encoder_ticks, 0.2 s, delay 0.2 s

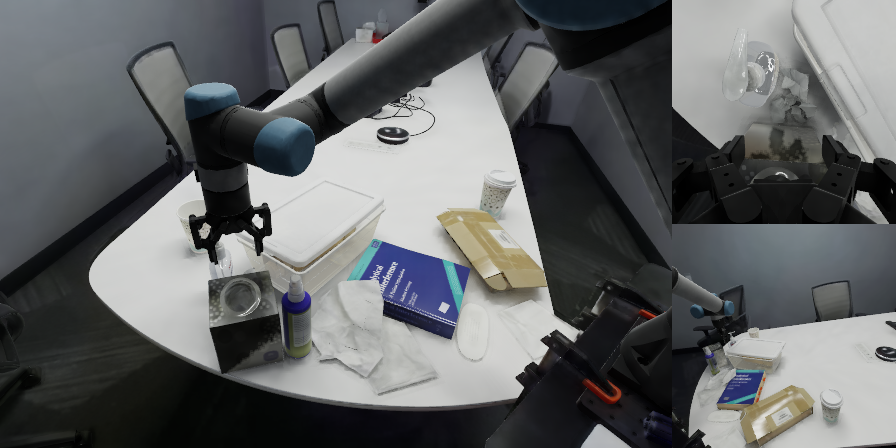R joints -160 -48 86 -127 -90 39, 609 361 159, 0 0 -100, -32 -95 0, 70. Camera 87 563 619, 62 -53 -59, -63 -77 3
224,1498,3023,599,1024,2487,70

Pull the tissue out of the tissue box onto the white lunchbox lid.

223,1503,3021,599,1024,2487,70
